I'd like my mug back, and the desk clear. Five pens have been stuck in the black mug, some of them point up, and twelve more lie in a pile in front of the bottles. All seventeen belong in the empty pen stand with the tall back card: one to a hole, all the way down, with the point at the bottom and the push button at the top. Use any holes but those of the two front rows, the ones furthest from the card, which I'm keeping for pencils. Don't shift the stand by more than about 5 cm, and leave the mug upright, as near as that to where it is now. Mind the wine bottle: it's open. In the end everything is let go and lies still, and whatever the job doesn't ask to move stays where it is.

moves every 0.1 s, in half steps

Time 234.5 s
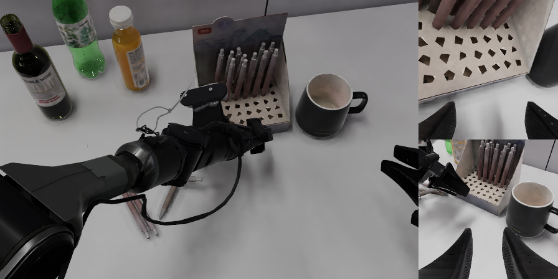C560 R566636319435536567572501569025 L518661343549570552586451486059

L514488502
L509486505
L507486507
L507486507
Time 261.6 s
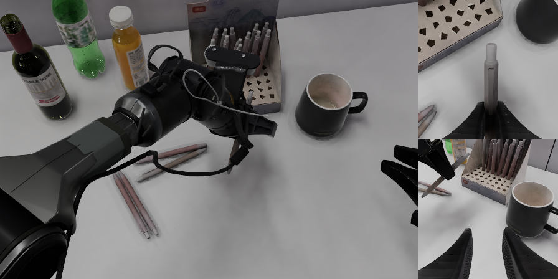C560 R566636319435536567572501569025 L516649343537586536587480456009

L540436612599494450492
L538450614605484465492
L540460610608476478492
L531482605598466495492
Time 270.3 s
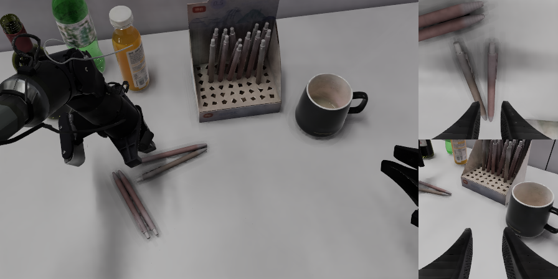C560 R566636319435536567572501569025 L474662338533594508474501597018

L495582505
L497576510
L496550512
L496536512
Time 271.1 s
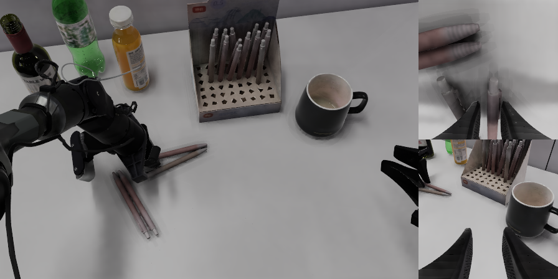C560 R566636319435536567572501569025 L474675338534594508475501597018

L496506503
L496506503502498500482
L496506503502498500482
L494506501500500500490
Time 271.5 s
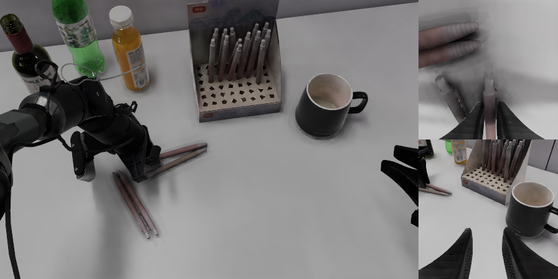C560 R566636319435536567572501569025 L474675338534594509474500597011

L494506501500500500490
L496506499500500502490
L498488500
L498470500
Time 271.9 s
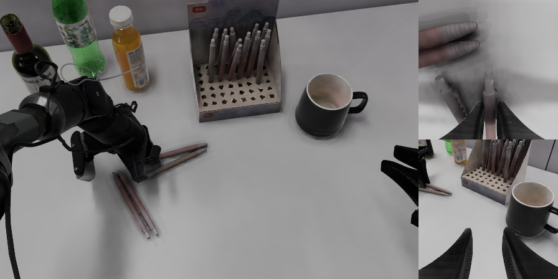C560 R566636319435536567572501569025 L474675338534594509474500597011

L500440498
L502412498500498500490
L516380498
L530364500
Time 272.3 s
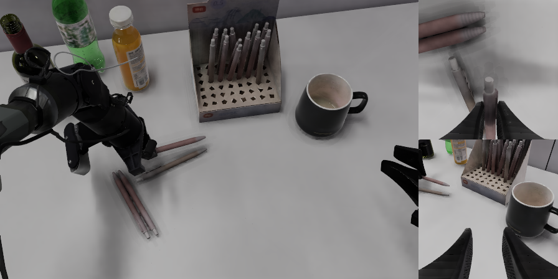C560 R566636319435536567572501569025 L474665338533594509473501596011

L529396498
L519434496
L508462497
L504470501
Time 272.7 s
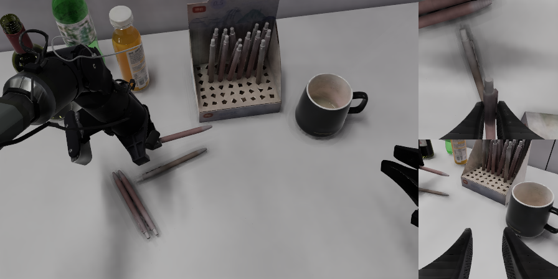C560 R566636319435536567572501569025 L476658338533594508472501596011

L506470503
L506470503
L504474503
L504482501
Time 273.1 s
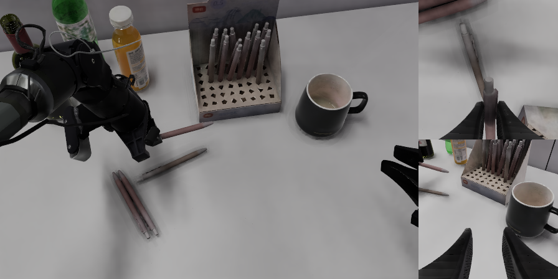C560 R566636319435536567572501569025 L477655338533594509473500596011

L502492500
hold
hold
hold
L511492508513516512490
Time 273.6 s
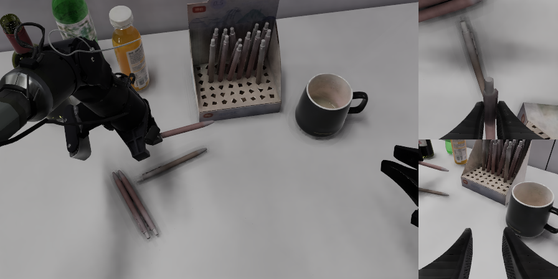C560 R566636319435536567572501569025 L477654338533594510474499597011

L521484513521532521490
L537470523537552537490
L546460532548564549490
L553454539555572558490
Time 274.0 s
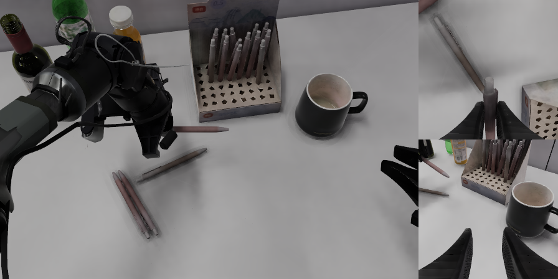C560 R566636319435536567572501569025 L484650341518596520504479598011

L557452544557574560490
L560456548556572562490
L562464550556570564490
L566474553554568568490
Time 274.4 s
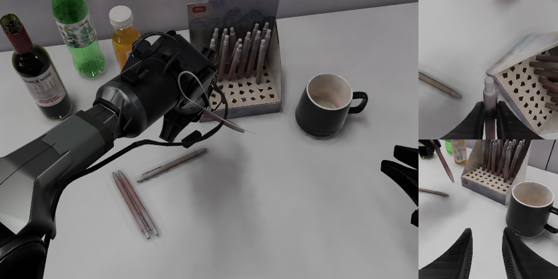C560 R566636319435536567572501569025 L494641348499589546551461576011

L572478554553568570490
L578482555553566571490
L580484555555564574490
L583486557555562576490
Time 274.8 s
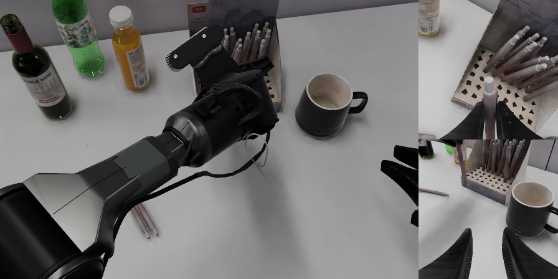C560 R566636319435536567572501569025 L507637356490569572587471540011

L585486560556560578490
L578490569551552571490
L573494576546544566490
L546504577529528544490
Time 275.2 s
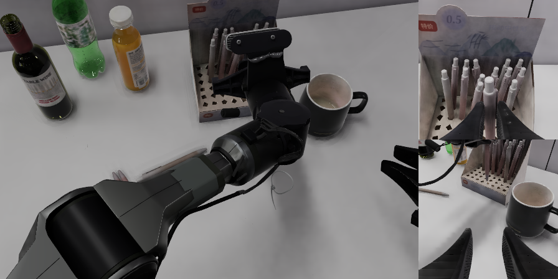C560 R566636319435536567572501569025 L520635366493543590600499508011

L523512572515516524490
L503516557505506511490
L492516547501502506490
L492516529
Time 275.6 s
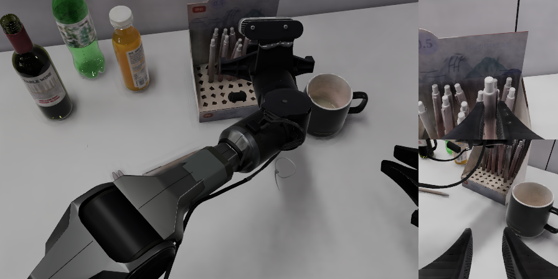C560 R566636319435536567572501569025 L522636375494537593600505504011

L494518515
L501518506
L501516504
L501516504
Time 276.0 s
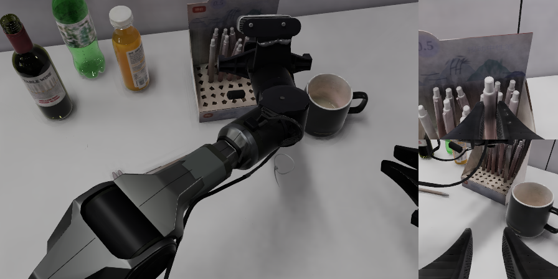C560 R566636319435536567572501569025 L522636376493537592600506505011

L501516504
L499514504
L498508502
hold
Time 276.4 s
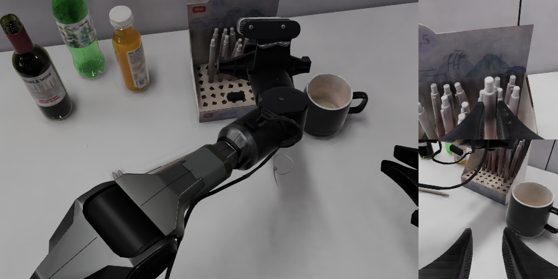C560 R566636319435536567572501569025 L522638376494538592600507504011

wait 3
L500504500
L502506498
L502510498
L502512500
L502514500
L502514498
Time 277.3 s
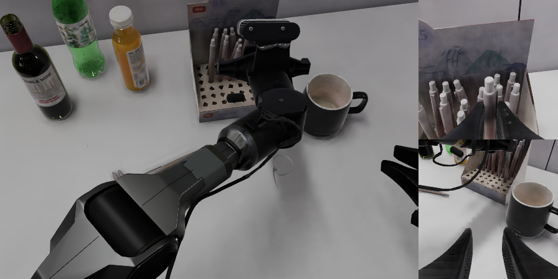C560 R566636319435536567572501569025 L522639376494539592600507504011

L502514498
L502514498
L500516500
L500516498
